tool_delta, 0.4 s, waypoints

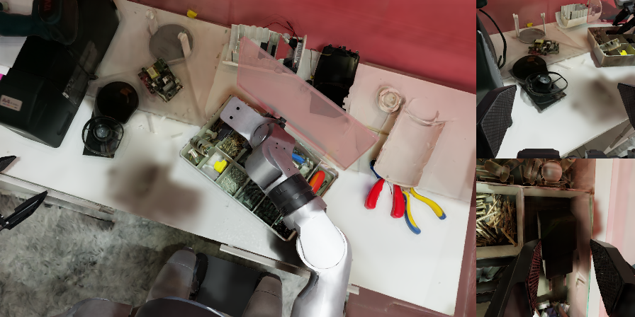R 42 715 248, -8 87 49, 59 -36 73, 37. L -352 596 119, 67 28 69, 72 -2 -69, 82. Camera 760, 0 97 25, 100 0 0

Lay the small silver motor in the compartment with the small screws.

R495500476500498499499 L500500500
